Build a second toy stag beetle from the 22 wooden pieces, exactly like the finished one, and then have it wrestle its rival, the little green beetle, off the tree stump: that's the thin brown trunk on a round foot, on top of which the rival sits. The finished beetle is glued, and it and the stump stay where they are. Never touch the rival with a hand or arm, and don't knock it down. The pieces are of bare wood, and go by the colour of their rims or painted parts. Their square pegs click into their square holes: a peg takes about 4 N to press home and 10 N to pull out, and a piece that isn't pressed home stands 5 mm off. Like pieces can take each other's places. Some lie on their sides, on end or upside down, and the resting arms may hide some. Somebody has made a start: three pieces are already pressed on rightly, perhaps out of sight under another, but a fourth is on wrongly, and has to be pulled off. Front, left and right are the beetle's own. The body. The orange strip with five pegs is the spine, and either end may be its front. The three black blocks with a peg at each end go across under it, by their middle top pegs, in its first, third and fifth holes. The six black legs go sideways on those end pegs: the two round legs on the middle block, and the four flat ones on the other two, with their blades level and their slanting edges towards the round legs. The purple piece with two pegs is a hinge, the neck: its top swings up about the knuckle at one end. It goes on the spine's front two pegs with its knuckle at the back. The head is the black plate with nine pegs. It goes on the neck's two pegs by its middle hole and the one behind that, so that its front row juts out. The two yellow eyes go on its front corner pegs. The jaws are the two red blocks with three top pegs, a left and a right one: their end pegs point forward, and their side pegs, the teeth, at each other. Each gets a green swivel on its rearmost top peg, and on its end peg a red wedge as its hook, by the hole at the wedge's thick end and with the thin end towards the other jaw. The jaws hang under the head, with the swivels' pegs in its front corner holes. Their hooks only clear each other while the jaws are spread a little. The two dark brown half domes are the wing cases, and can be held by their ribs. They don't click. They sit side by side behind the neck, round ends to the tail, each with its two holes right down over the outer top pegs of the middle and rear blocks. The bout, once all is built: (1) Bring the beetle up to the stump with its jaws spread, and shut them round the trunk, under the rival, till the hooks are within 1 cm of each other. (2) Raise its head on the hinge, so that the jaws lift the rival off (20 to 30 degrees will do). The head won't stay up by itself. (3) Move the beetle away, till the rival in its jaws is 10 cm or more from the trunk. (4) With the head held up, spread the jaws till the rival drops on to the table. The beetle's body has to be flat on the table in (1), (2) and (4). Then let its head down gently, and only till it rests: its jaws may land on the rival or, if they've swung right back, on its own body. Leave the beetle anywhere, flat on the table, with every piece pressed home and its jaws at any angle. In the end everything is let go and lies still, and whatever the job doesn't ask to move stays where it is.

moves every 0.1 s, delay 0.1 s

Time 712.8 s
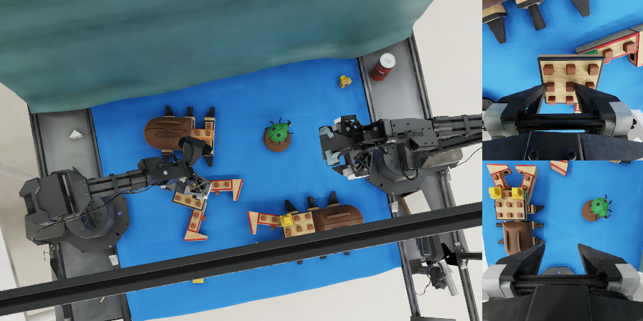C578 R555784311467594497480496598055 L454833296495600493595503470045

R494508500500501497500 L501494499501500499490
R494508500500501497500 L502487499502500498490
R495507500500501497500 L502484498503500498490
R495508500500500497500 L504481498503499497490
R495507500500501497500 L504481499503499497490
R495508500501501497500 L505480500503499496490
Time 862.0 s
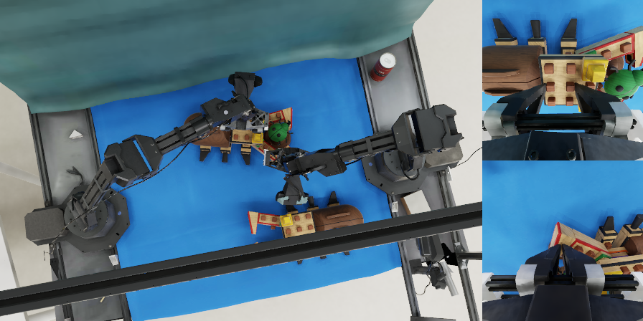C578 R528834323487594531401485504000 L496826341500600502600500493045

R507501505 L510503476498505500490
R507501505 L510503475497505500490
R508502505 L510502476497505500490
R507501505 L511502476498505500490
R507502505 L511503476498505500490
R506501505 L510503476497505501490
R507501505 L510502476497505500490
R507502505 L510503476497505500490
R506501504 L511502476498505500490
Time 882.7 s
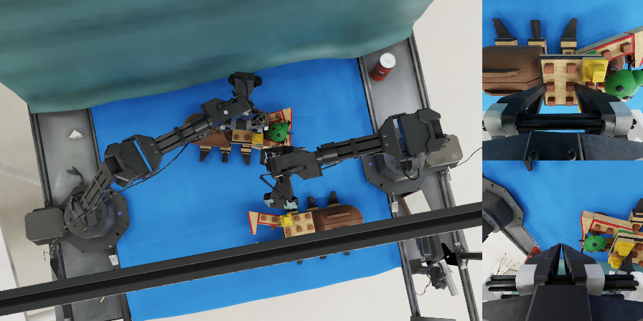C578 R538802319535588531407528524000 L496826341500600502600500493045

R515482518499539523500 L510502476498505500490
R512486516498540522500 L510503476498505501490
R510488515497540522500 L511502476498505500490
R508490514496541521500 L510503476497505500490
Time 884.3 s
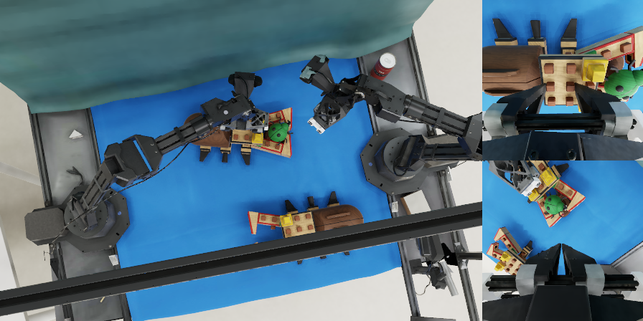C578 R547788339472596496568523570000 L496826341500600502600500493045

R492511518481543501500 L510504475497505501490
R492513519479542499500 L510503476497505501490
R491515520478542498500 L511502476498505500490
R490517521478541497500 L511502476498505500490
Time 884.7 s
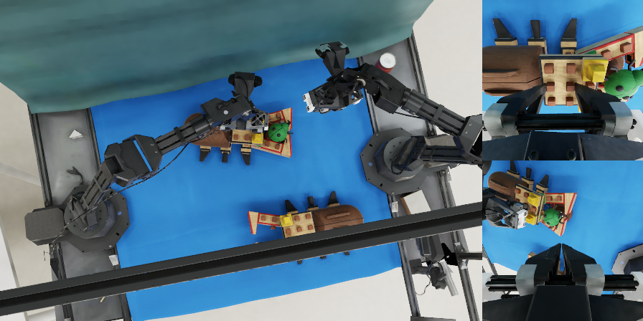C578 R545790344466593491591535519000 L496826341500600502600501493045

R490518522477541495500 L511503476498505500490
R489519523476540495500 L511502476498505500490
R489519525476540495500 L511503476497505500490
R488518528477540495500 L511503475497505500490
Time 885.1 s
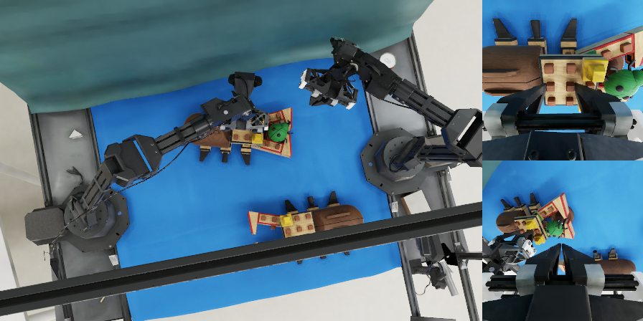C578 R543795351464592483589528463000 L496826341500600502600501493045

R487519530477540495500 L511502475498505500490
R486524533477540495500 L511501476498505500490
R484528535476540495500 L511502475497505500490
R480542535480533496500 L511502476498505500490
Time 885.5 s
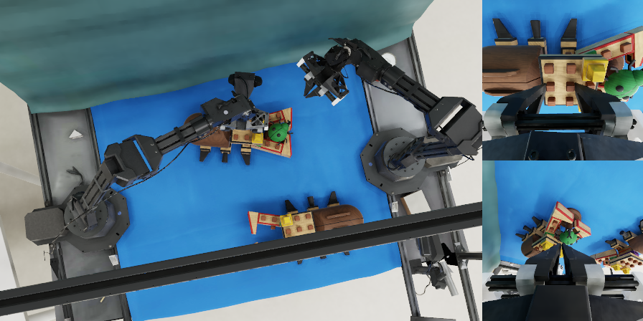C578 R540803361461589477560506420000 L496826341500600502600501493045

R475554533484525497500 L510503476498505501490
R474560525491514499500 L511503476497505500490
R476560517496507499500 L511502475498505500490
R480552502498503499500 L511502476498505500490
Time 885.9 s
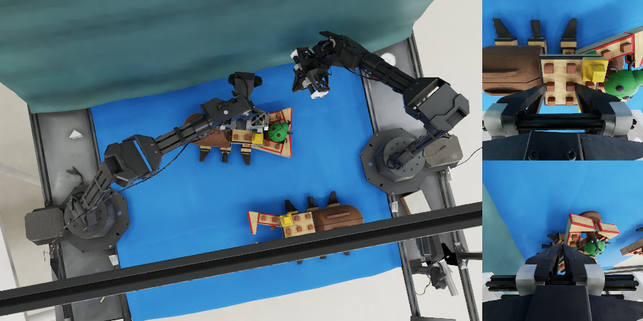C578 R533820371457586474536490407000 L496826341500600502600501493045

R484546488 L510503476498505501490
R488537479 L510502476498505501490
R491531479 L510502476497505500490
R495521486 L510502477498505500490
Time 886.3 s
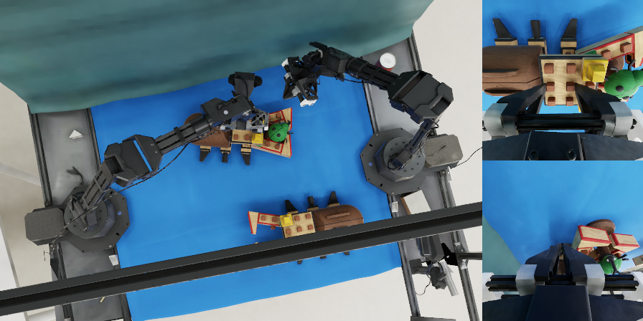C578 R528833369456586475535491407000 L496826341500600502600501493045

R499514492 L511502476498505500490
R500509496 L510503476497505500490
R501508497 L510502476498505500490
R500507497 L510503476498505501490
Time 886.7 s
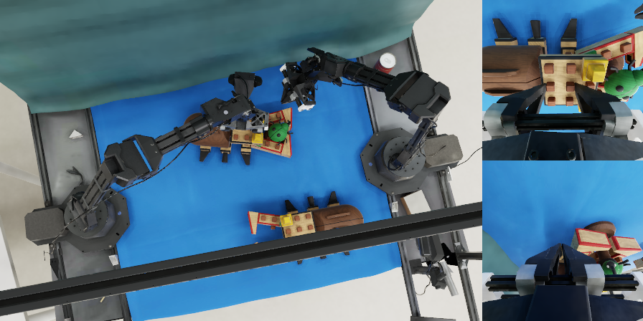C578 R527835367456586475535491407000 L496826341500600502600500493045

R501508496 L511502476498505500490
R500506497 L510503475498505501490
R501508497 L510502477498505500490
R500507497 L510503476498505501490
R500507496 L511503475497505500490
R500507497 L510502476498505500490
R500507497 L510502476498505501490
R500507498 L510502475497505500490
R500507497 L510503476498505501490
R500507497 L511502476498505500490
R500507497 L511502476498505500490
R500506497 L510503476498505501490
R500506497 L511502476498505500490
R500506497 L510502476498505500490
R500507497 L511503475497505500490
R500507497 L510504477498505501490
R500507497 L510502476498505500490
R500507497 L510502476497505500490
R499506497 L510503476497505500490
R500506498 L511503475497505500490
R501510495497502498500 L510502477498505500490
R500510495496504498500 L511501477498505500490
R501513494495506497500 L511502476498505500490
R501513493495506496500 L510504476498505501490
R501509491496505498500 L511502477498505500490
R503506491498505499500 L511502475497505500490
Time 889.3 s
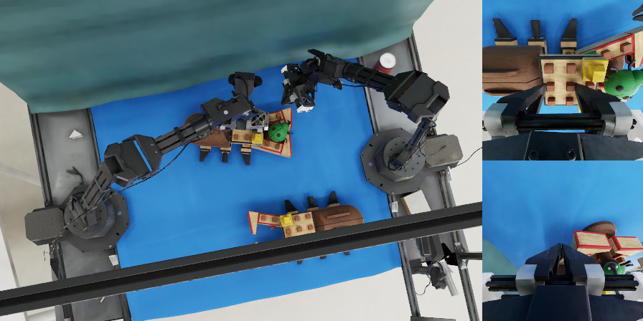C578 R527837366456586475530487405000 L496826341500600502600500493045

R503501491499505500500 L511503476498505500490
R501499494500503500500 L511502475498505500490
R501500492499504500500 L511502476498505500490
R503502491499505500500 L511502476498505500490
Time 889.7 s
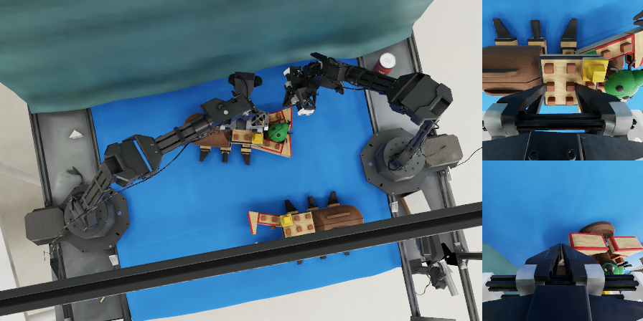C578 R529837364455586477526488404000 L496826341500600502600500493045

R502501491499505500500 L510502477498505500490
R502502490499505500500 L511502476498505500490
R502502489499505500500 L511503475497505500490
R502502490499505499500 L510503475497505501490
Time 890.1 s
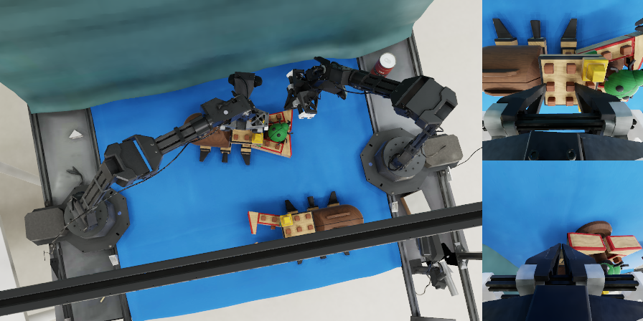C578 R530837362453586479521488403000 L496826341500600502600500493045

R501502493499503499500 L511501476498505500490
R500502495 L511503476498505500490
R500503496 L510502476498505500490
R500503496 L510502476498505500490
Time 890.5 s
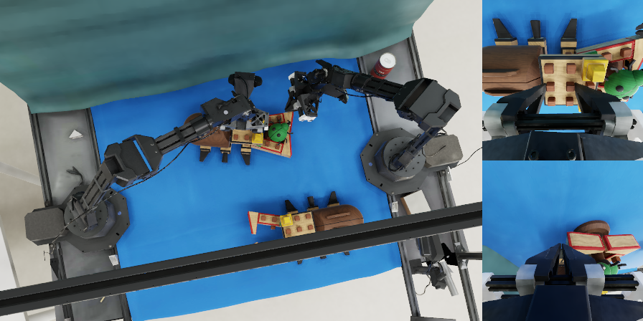C578 R530837361452586481518488402000 L496826341500600502600500493045

R500503497 L511502476498505500490
R499503497 L510503476498505501490
R500504496 L511503476497505500490
R499503497 L511502476498505500490
R500503497 L510503476498505501490
R499503497 L510502476497505500490
R500504497 L510502476497505500490
R500504496 L510504476497505501490
R500504497 L510503476498505501490
R500504496 L510502476498505500490
R500503497 L510502477498505500490
R500503496 L510504476497505501490
R500503496 L511502476498505500490
R500504497 L510502476498505500490
R500504497 L510503475497505501490
R500503497 L511502476498505500490
R499503497 L511502477498505500490
R499503497 L510503476497505500490
R499503497 L511503475498505500490
R499503498 L510504476497505501490
R500504497 L510502476497505500490
R503494502 L510502476498505500490
R506485507499500500500 L511502476498505500490
R509474513 L511502476498505500490
R509467519501502502500 L511502476498505500490
R506472516 L511503475497505500490
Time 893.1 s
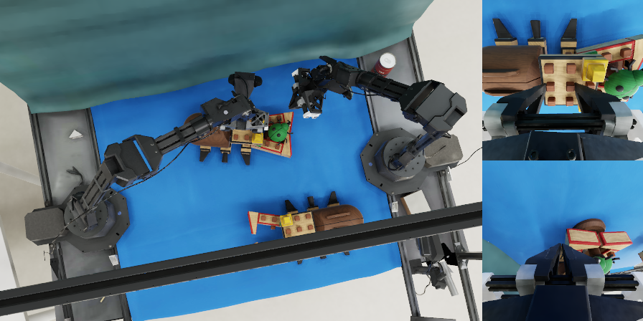C578 R533831363453586480519488403000 L496826341500600502600500493045

R504471513 L511502476498505500490
R502467511 L511502476498505500490
R500474509 L510502476498505501490
R501479509501501500500 L510506478495505499490
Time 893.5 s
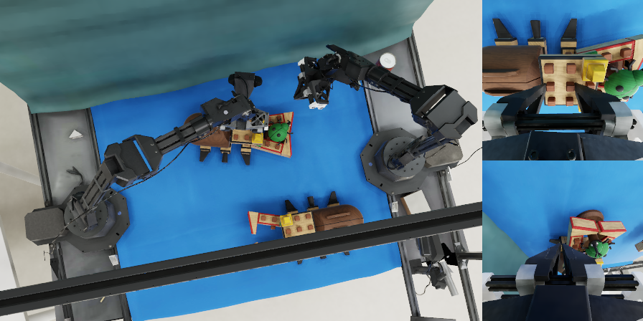C578 R536821366452585481518489402000 L496826341500600502600500493045

R501479508 L509508481493504498490
R501483507 L510509481494504498490
R499491505 L509503482496504495490
R497498504 L508499485497503493490
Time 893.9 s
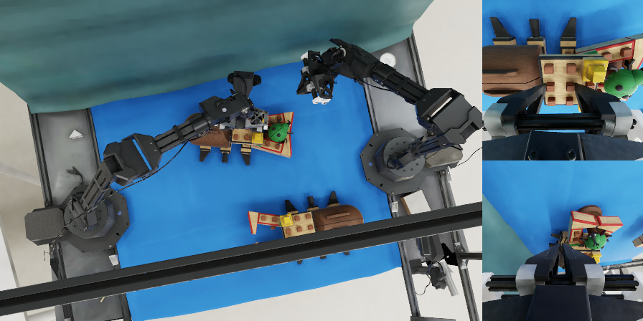C578 R537815367452586482518490402000 L496825341502600500600498493045

R496498504 L508498485498503494490
R497498505 L507498486498503493490
R497499505 L506497489499503490490
R497499503 L505498488498503488490
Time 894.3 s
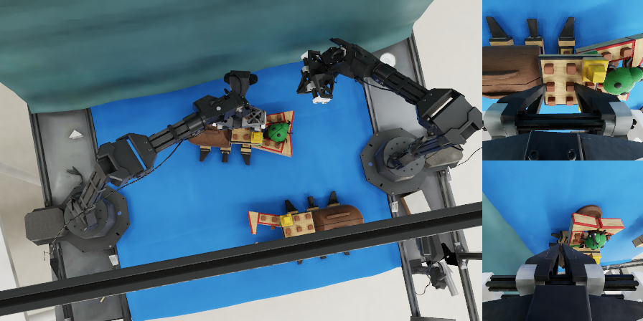C578 R537815368452586482519490402000 L495825342509600499599491493045

R496498504 L505498488498502488490
R496499504 L504498487498503488490
R497499504 L504499488499502488490
R497499504 L504499487498502487490
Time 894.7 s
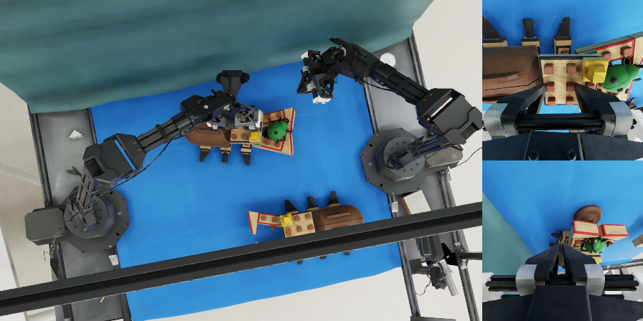C578 R537815368452586482518490402000 L494824342522597498597478493045

R497499504 L505499488498502487490
R496498504 L505499487498503488490
R496499504 L505498488499502489490
R496499504 L504499488499502490490
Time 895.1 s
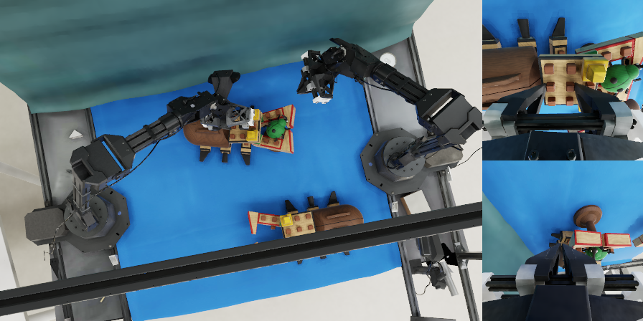C578 R537815368452586482518490402000 L493824342536593497593464493045

R497498504 L505499488499502491490
R497499503 L506499487499503492490
R496499503 L505500487499502494490
R496499504 L506501487499502496490
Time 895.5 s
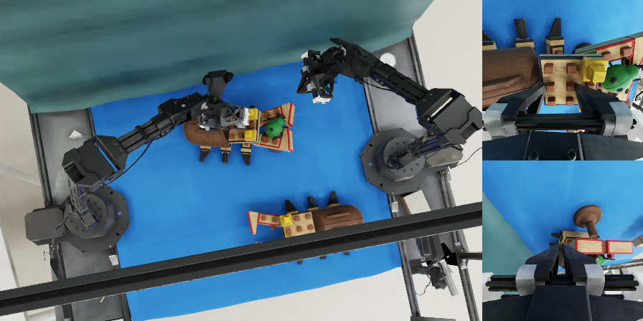C578 R537815368452586482518490402000 L493824342545589497589455493045

R497499504 L507500488499503498490
R497499504 L508500487499503499490
R496499503 L507501487499503499490
R496499504 L508500488499503499490
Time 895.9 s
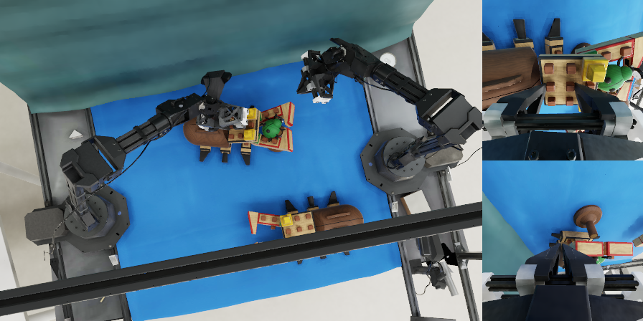C578 R537815368452586482518490402000 L492824342546589497588454494045

R497499504 L508500487499503499490
R496499504 L508500487499503499490
R496499504 L507501487499503499490
R497499504 L507501487499503500490
R496499503 L508500487499503500490
R497499504 L508500488
R496499503 L508500488499503499490
R497499502 L507501488
R497499504 L508500488500503499490
R497500503 L508500488
R496498504 L508501487499503500490
R497499504 L508500487499503500490
R497500504 L508500487499503499490
R496499503 L509500487499503499490
R496499504 L508500488499503499490
R497499503 L508500487499503499490
R496499504 L508500488499503499490
R497500503 L508500488
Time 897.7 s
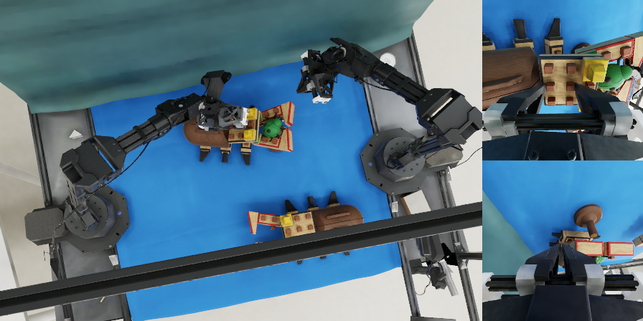C578 R537814368452586483518491402000 L492824342547588497588453494045

R497500502 L508501487499503500490
R497500502 L508500487
R498500503 L506499490
R498501502 L504499491500503499490
R497500502 L501499493
R498501502 L499498493500502500490
R497500503 L497496495
R497500503 L493497498501501500490
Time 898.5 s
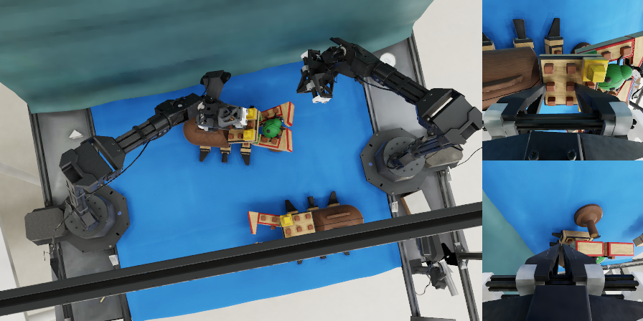C578 R537814368452586483518491402000 L492824342547588497588453494045

R497501502 L492497497
R498501503 L492497497
R498500503 L492497497
R498501502 L491497498501502500490
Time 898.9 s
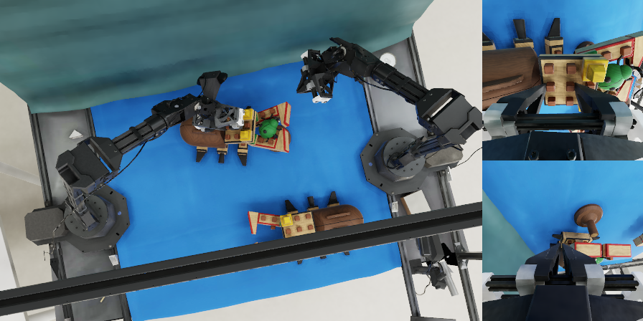C578 R537814368451586483518491402000 L489824341546589497588453494045

R498500503 L490498498
R498502502 L489497498501501501490
R498501502 L489497498
R498501502 L489497498
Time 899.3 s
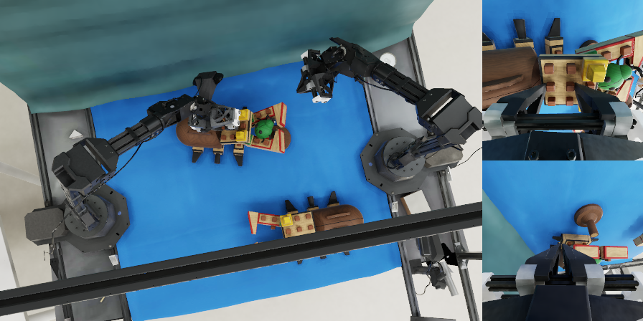C578 R537814368451586483518491402000 L486824341546589497589454494045

R498501503 L489498497
R498500502 L488498497
R498500502 L492498498
R498500503 L493498499501502501490
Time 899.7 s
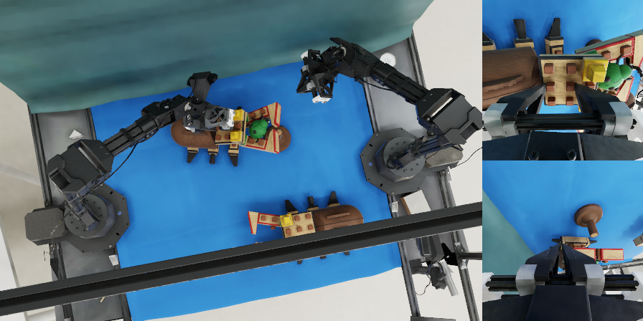C578 R537814368451586483518491402000 L482824341545589497589455494045

R498501502 L491498498
R498501502 L492498498
R498501502 L491498498
R498501502 L491498499
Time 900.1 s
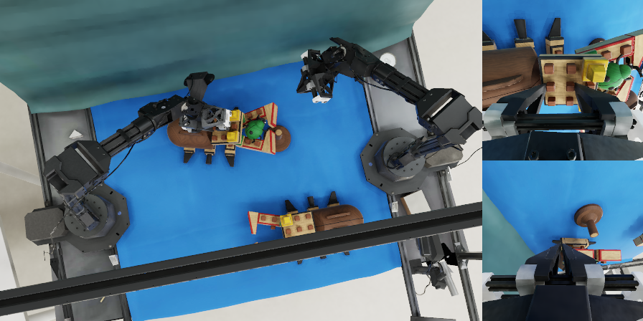C578 R537814368451586483518491402000 L480824340544590497589456494045

R498501502 L491499499
R498501502 L491498499
R497500503 L490499498501501501490
R497501502 L492497498
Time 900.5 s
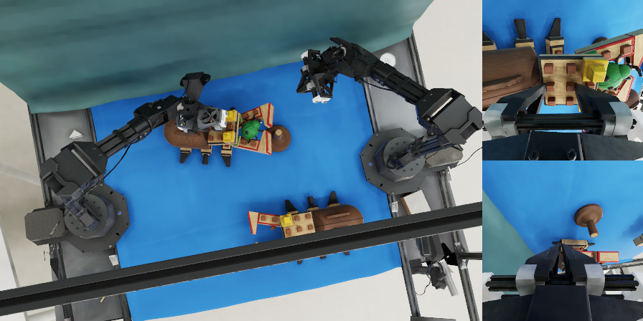C578 R537814368451586483518491402000 L477824340544590497590456493045

R498501503 L491499498
R498501503 L490499497
R498500503 L492498497
R498500502 L491499498
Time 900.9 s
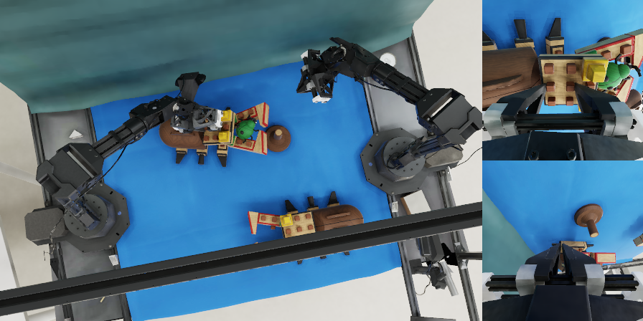C578 R537814368451586483518491402000 L473824340543590497590457494045

R498501502 L491500498
R497500502 L493499498
R498501503 L492499497
R498500502 L491499497
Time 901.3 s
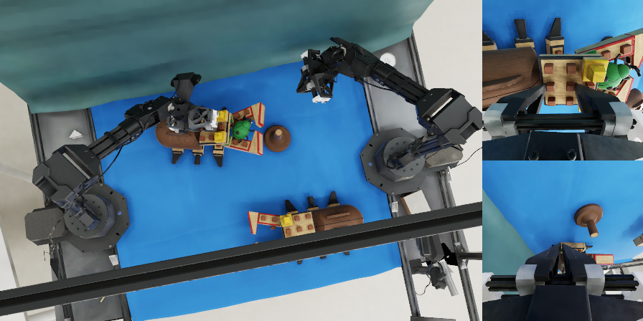C578 R537814368451586483518491402000 L470824340543590497590457494045

R497501502 L493498499
R498501502 L492499498
R498500502 L490498498
R499502502 L493499498
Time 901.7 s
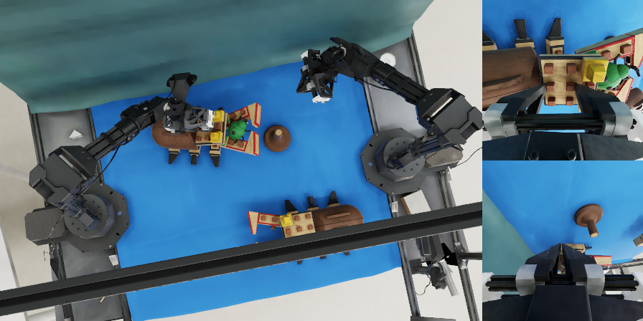C578 R537814368451586483518491402000 L467824340543590497590457494045

R498502502 L493499498
R497501502 L492499497
R497501502 L494500497
R499502502 L493500496
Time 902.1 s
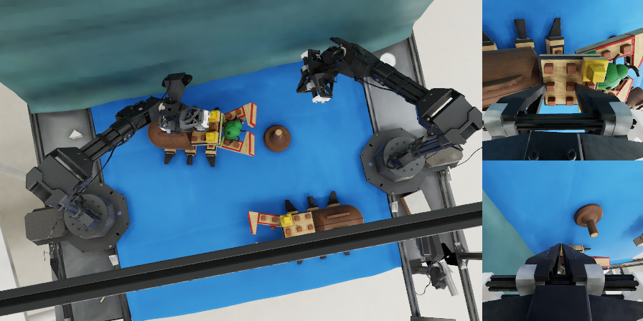C578 R537814368451586483518491402000 L464824340543590498590456494045

R498502501 L493499496
R498501502 L492499496
R498501502 L492500496
R498501502 L492500497
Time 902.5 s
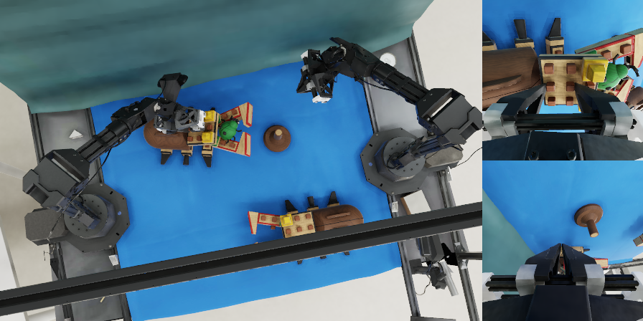C578 R537814368451586483518491402000 L461824340544590498590456495045

R498501503 L492500498
R497501501 L493499496
R497501502 L494500497
R499502502 L495500496
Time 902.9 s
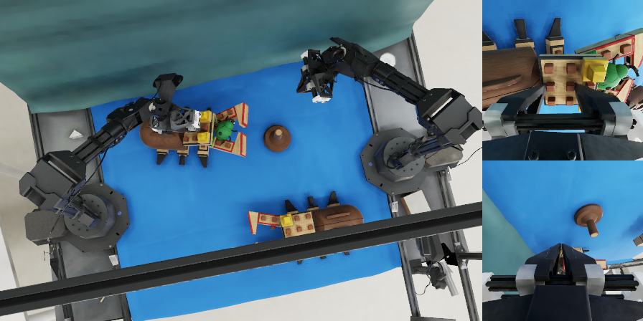C578 R537814368451586483518491402000 L458824340543590498590456495045

R498502500 L495500496501503500490
R497500502 L496500497
R498501501 L497500497
R498500503 L499500497
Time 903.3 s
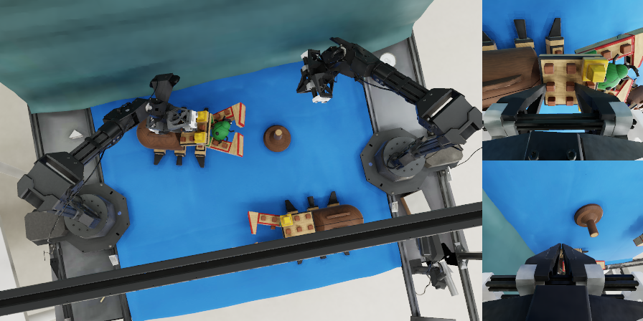C578 R537814368451586483518491402000 L456824340543590498590456495045

R498500503 L500500497
R498501502 L502500496
R498501502 L503500496
R498501501 L503501495500503500490
R498501502 L504500495500503500490
R498501502 L504500494500503500490
R498502502 L504500495500503500490
R498501502 L503501495500503500490
R498501502 L504501494500503500490
R498501502 L503501494500503500490
R498501502 L504501494500503500490
R497501502 L504500495500503500490
R497501502 L504500495500503500490
R497501502 L504501494500504500490
R498502502 L504501495500503500490
R498501502 L504500495500503500490
R498501502 L503502494500503500490
R498502502 L503501495500503500490
R498502502 L504500495500503500490
R498501502 L504501495500503500490
R498501502 L504500495500503500490
R498501501 L503500495500503500490
R498501501 L504500495500503500490
R497500501 L504500495500503500490
R498501502 L504501495500503500490
R498501502 L504500495500503500490
R499502501 L504501495500503500490
R498502501 L503501495500503500490
R499501501 L504501494500503500490
R499501501 L504500495500503500490
R494501496504491500500 L504501495500503500490
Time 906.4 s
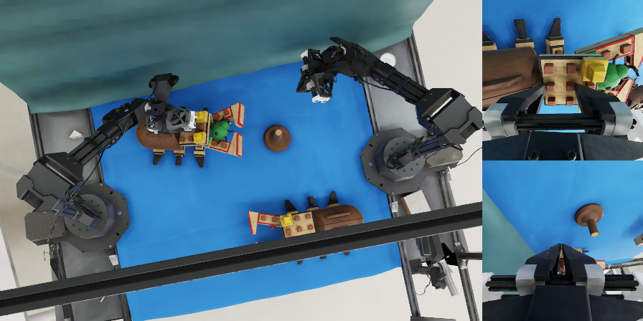C578 R537814368451586483518491402000 L456824340543590498590456495045

R491502492508483499500 L504502494500503500490
R485501486513473499500 L503501494500503500490
R482500482515467499500 L504501494500503500490
R479501479517462499500 L503501495500503500490
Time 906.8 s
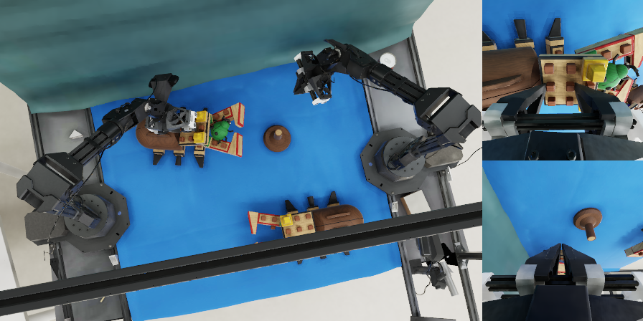C578 R534814366455588483538501407000 L456824340543590498590456495045

R479500479517460499500 L504500495500503500490
R479500477517459498500 L503501495500503500490
R479500476517458498500 L504501494500504500490
R480499476517458499500 L504501494500503500490
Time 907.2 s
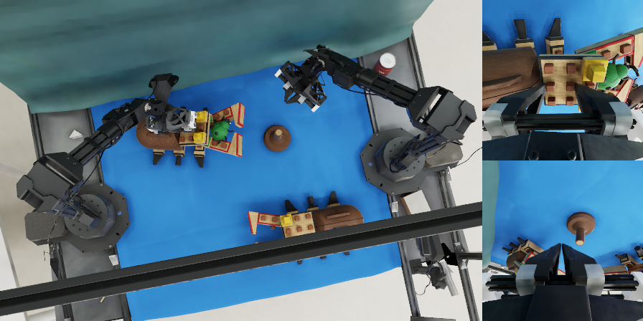C578 R527813358464592482576517438000 L456824340543590498590456495045

R480500476517458499500 L504501495500503500490
R479498476518458500500 L504501495500503500490
R480497476517458500500 L504501494
R480497475517458500500 L504501494500503500490
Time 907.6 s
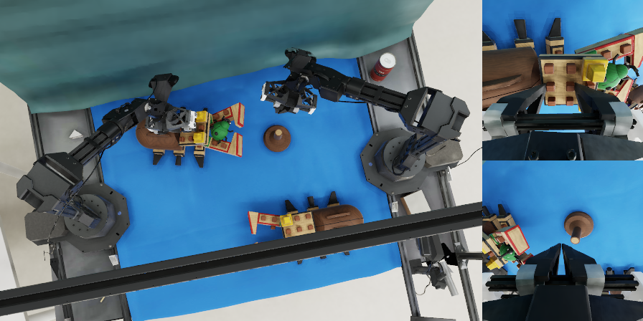C578 R521813349473595485596525487000 L456824340543590498590456494045

R480497475517457499500 L504501494500503500490
R479496474517457499500 L504501494500503500490
R478494473517457500500 L504501494500504500490
R479494472517458500500 L503501494500503500490
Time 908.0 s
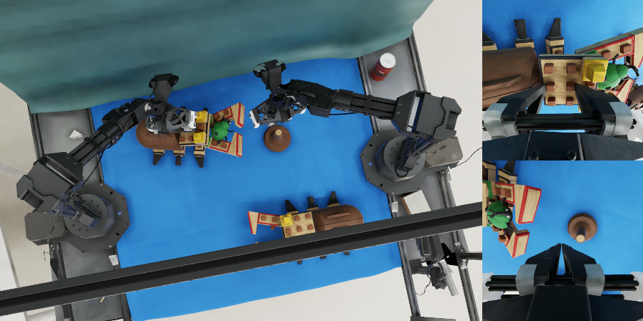C578 R514811340480598492588522542000 L456824340543590498590457494045

R479494470517458500500 L504501494500503500490
R480494470517459500500 L503501495500503500490
R480493470517460500500 L504501494500503500490
R482494472515464499500 L504501494500503500490
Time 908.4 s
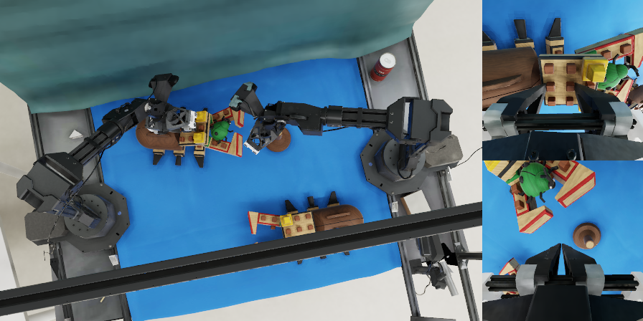C578 R509810330482598502556509582000 L456824340543590498590457494045

R483494473514467500500 L504501494500503500490
R483502481511476500500 L504501495500503500490
R482508487508483501500 L504500495500503500490
R482513495504491501500 L504501494500503500490
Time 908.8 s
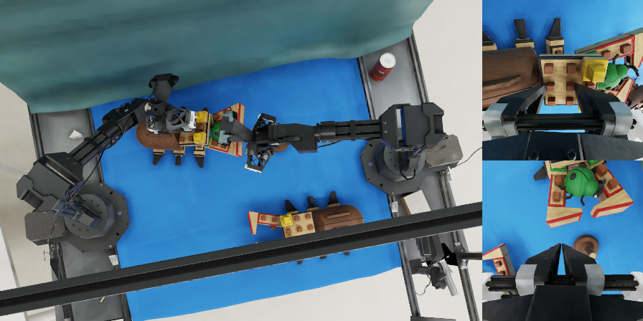C578 R504810322481598509524495597000 L456824340543590498590457494045

R483515499502495502500 L504501494500503500490
R489511501 L504501495500504500490
R493502500 L504501494500503500490
R496499501 L503500495
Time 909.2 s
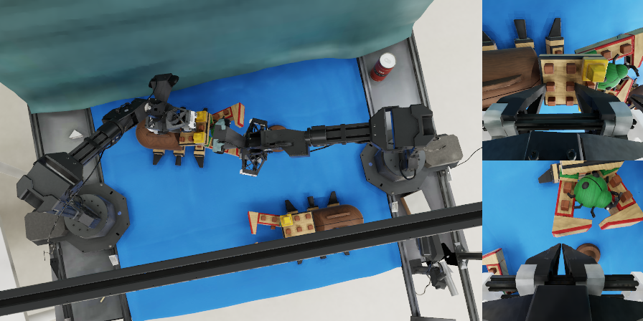C578 R500815321480597510519494598000 L456824340543590498590457494045

R496497501 L503501495500503500490
R497498501 L503501494500503500490
R497498500 L504501494500503500490
R497498501 L504500495500503500490
R497498500 L504500495500503500490
R498497501 L503501494
R497497501 L504501494500503500490
R497498500 L504501494
R498497501 L504500495501503500490
R497497501 L504501495500503500490
R497497500 L504501495500503500490
R497497500 L504501495500503500490
R497498501 L504501494500503500490
R497498500 L504500494500503500490
R497497501 L504500495
R497498500 L504501495
R497497500 L503501494500504500490
R498498500 L504500495500503500490
R497498500 L504501495500503500490
R497497500 L504501495500503500490
R497498501 L504500495
R497498500 L504501494500503500490
R495499501501499500500 L504500495500503500490
R493499501 L504501494500503500490
R491500502502499499500 L504500495
